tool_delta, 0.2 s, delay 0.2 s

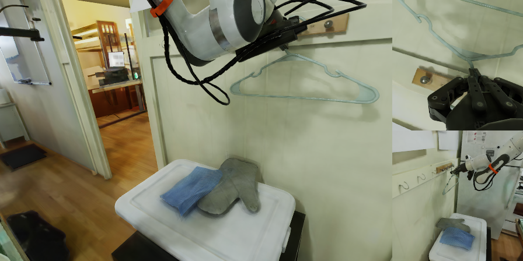R 260 -2 620, 67 45 59, -74 31 60, 7. Camera 188, -3 37 93, 100 7 0

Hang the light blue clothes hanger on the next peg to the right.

R500501503499499501493
